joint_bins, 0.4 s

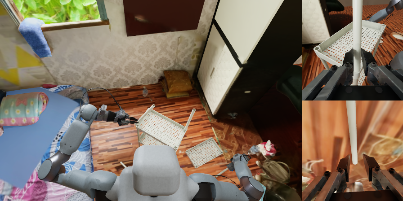R joints -63 28 -3 53 -61 20 -26, 278 -724 56, 17 -29 -94, 87 49 1, 27. L joints 24 -25 -2 -106 -53 25 71, 397 96 617, 0 -93 -36, -100 0 1, 14. Camera -101 27 1624, 55 -2 -84, 0 -100 2

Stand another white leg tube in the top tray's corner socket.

128 128 127 127 128 127 130 67 127 128 130 128 127 127 128 0
